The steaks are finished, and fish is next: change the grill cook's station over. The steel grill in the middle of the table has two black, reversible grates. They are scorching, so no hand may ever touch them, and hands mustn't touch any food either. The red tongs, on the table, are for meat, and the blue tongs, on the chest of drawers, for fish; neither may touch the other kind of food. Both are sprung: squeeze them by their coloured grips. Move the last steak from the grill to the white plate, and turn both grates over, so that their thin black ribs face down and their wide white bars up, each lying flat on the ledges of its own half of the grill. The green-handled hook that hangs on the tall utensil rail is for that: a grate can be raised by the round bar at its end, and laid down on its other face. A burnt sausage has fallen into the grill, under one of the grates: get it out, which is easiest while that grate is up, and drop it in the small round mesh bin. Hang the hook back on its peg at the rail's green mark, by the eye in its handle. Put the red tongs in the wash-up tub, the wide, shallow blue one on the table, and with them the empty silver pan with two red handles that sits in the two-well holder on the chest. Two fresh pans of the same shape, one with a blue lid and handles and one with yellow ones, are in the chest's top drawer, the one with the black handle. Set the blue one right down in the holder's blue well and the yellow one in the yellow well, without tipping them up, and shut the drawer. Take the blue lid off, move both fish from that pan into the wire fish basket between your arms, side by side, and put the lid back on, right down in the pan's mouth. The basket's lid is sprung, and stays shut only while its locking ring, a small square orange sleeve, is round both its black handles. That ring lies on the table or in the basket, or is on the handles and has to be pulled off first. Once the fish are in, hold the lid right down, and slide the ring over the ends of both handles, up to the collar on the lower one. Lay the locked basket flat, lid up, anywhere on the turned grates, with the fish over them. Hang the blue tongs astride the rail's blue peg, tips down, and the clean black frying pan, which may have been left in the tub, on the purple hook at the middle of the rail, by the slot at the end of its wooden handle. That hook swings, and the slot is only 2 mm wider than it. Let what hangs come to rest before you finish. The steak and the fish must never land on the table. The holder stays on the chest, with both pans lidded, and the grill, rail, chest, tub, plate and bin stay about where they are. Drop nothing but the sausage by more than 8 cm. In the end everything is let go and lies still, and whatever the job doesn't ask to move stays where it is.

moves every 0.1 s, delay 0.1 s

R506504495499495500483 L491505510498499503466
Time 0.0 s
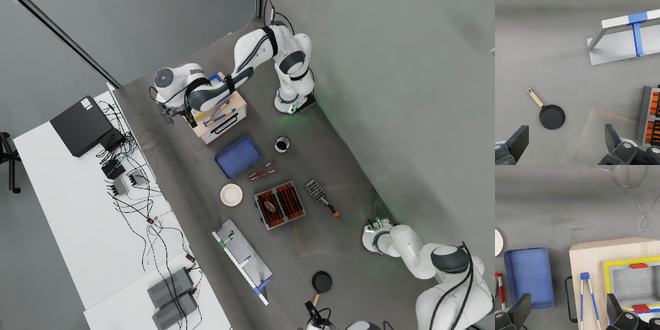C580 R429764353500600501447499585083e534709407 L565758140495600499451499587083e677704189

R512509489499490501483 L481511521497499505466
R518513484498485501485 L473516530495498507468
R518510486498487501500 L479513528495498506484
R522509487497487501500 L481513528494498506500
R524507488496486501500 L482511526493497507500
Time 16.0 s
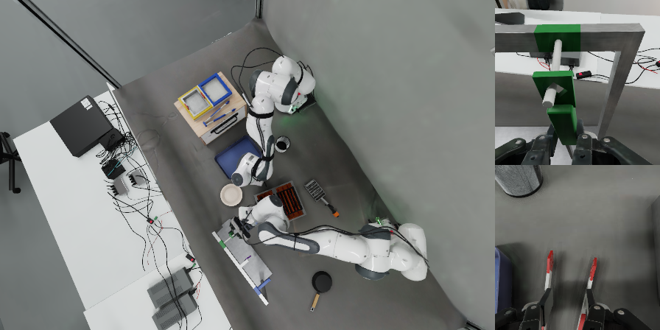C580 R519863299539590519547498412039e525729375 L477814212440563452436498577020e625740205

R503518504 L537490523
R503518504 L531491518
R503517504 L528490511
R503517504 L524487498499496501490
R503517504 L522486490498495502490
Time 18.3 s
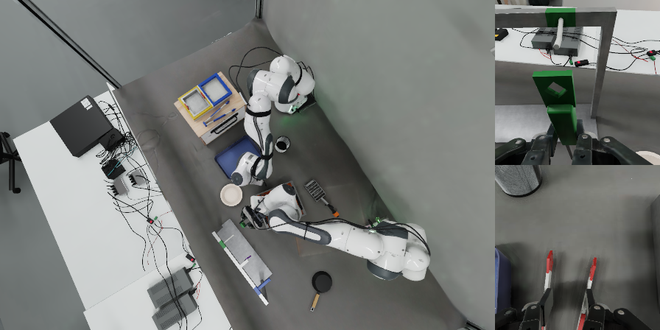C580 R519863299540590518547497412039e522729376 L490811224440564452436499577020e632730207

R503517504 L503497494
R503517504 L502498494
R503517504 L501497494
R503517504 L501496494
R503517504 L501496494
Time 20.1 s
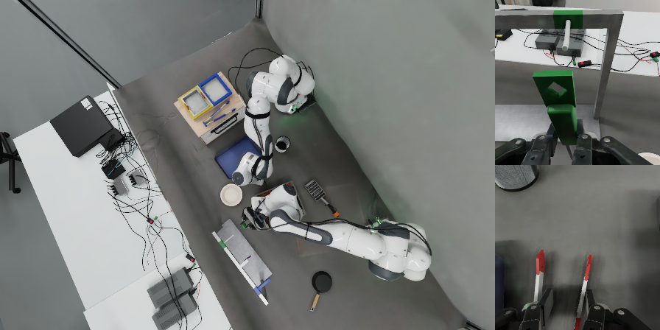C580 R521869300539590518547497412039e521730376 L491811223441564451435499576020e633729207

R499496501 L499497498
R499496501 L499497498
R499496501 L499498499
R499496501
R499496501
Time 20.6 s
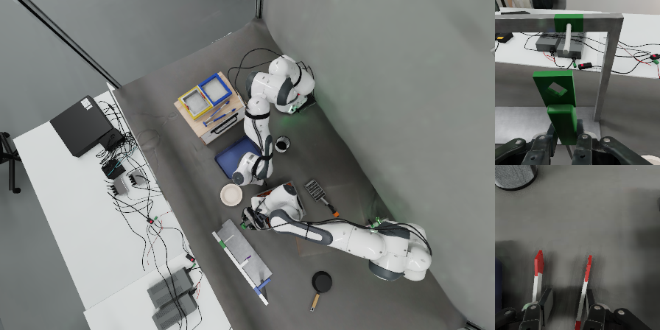C580 R521869300539590518547497412039e521731375 L491810222440563450435499576020e634728207

R499496501
R499496501
R499491501 L514498494
R499485501 L528496488
R500480501 L540494483
R499479501 L536493486
R498474501500500500517 L539492487
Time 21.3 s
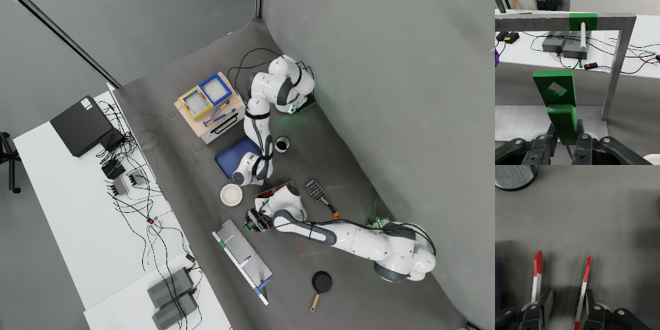C580 R521868300539590517547497412039e521730376 L499809218441562448434500575020e639724206

R496470501501500500517 L541494488502503500490
R496467502501501500515 L544496489502504500490
R489467498502502501500 L548499494502505500490
R483468496502503501500 L550499500502506500490
R481472495503503501500 L545500504502506500490
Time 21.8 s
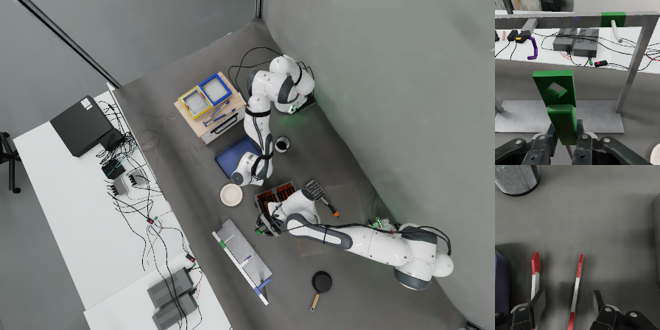C580 R519863299539590518545498411056e522729377 L514808215440562449435500576020e651714204

R476474494503503502500 L545501511501508500490
R473476493504503502500 L544502517501509500490
R475479492504502502500 L540503520501509500490
R474480491504502502500 L541503523500509500490
R474482489504503502500 L542502525500509501490
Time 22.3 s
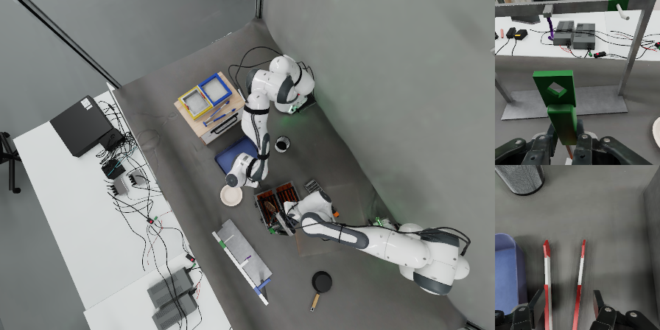C580 R510857297538590520542502409056e521730377 L530810218436562454442501581020e663708203

R476484488504503501500 L538501524500509501490
R475485487504503501500 L540500524500509501490
R474484487504502502500 L541500524500509501490
R476485487504502502500 L538499523501509501490
R484487489503501501500 L540499524500509501490
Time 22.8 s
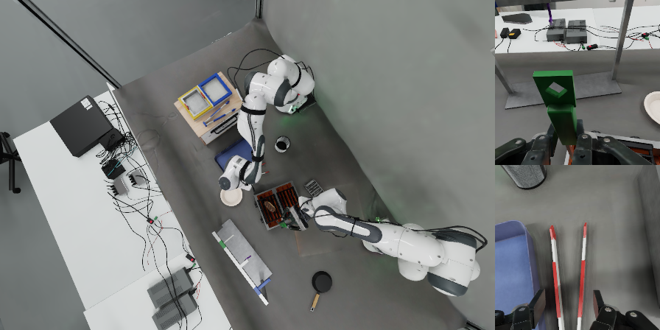C580 R501854295537590521537507407055e519733375 L545812225432560459449502586020e673705203

R492489491 L539499523500509501490
R497490494 L536498523500509501490
R499491496 L526497518501507501490
R499490497 L521496516501506501490
R499490497 L517495515501506501490
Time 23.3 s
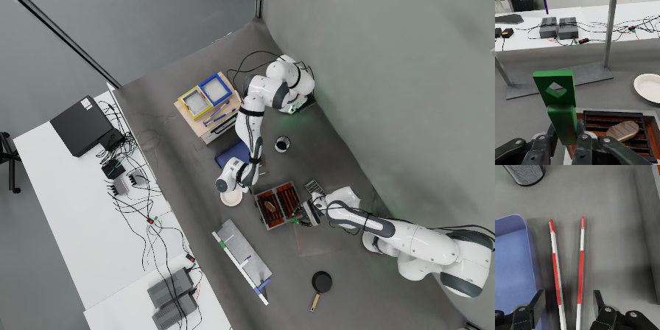C580 R499854293537590522536508407055e518735374 L558814230429560463456503590020e683703203

R499489497 L516496516501506500490
R499489497 L514496516501506500490
R499491497 L512495515501505501490
R499492498 L510494514501504501490
R499493499 L508494514501504501490
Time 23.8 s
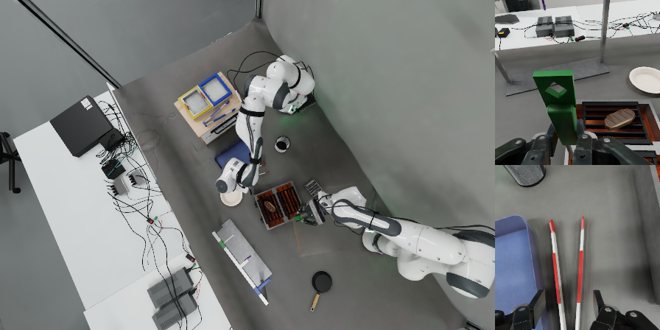C580 R499853293537590522537508407055e518735373 L563814232428560465459503591020e687702202

R499493499 L508494514501504501490
R500493499 L508495514501504501490
R500493498 L506494513501504501490
R500494498 L503494512501503501490
R500495499 L501493510501503501490
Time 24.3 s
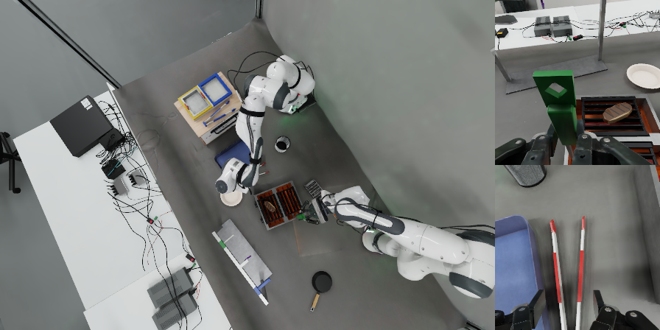C580 R499852293537590523537508407055e518735373 L566815234427559466461504592020e689702202

R500495499 L499493510501503501490
R500495499 L498493510501503501490
R500495499 L498493510502503501490
R500495499 L498493510502503501490
R501496499 L498493510502503500490
R501496499 L498493509
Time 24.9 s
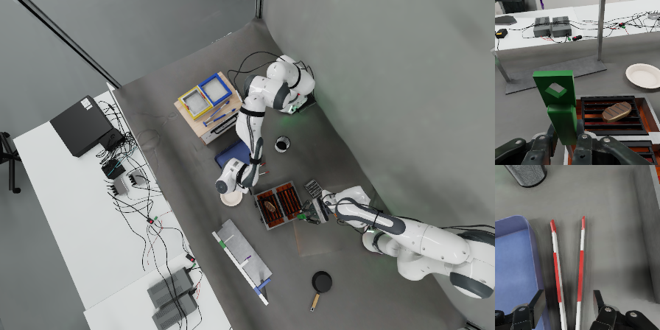C580 R499852293536590523537509408055e518735373 L566815234427559467461503592020e690702202

R501497499 L498494509
R501498500 L498494509
R501498500 L498494508
R501498500 L498494508
R501498500 L498494508
R501498500 L498494508
R501498500 L498494508
R501498500 L498494507
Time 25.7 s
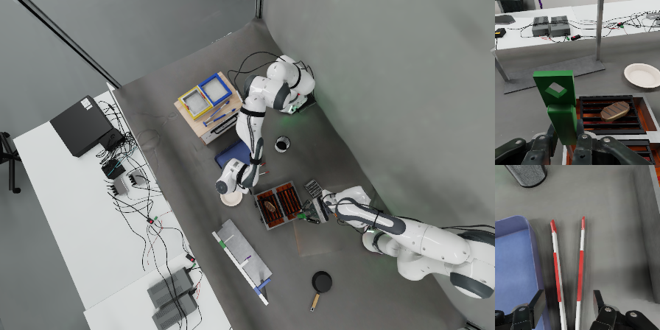C580 R499852292536590523537509408055e519735373 L567814235426560468462502592020e690702202

R501498500 L498495504
L498497502
L498499501
hold
hold
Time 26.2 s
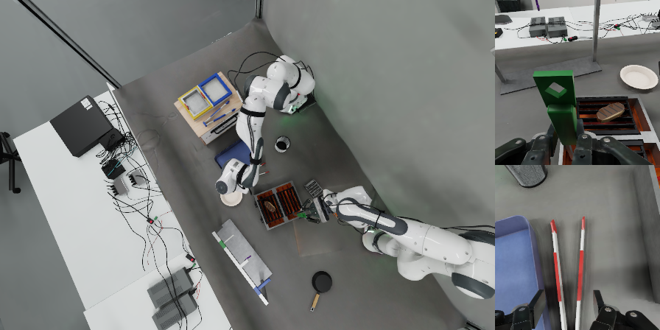C580 R499852292536590523537509408055e519735373 L566813236426559469463501593020e691702202

hold
hold
L499499502
L499499502
hold
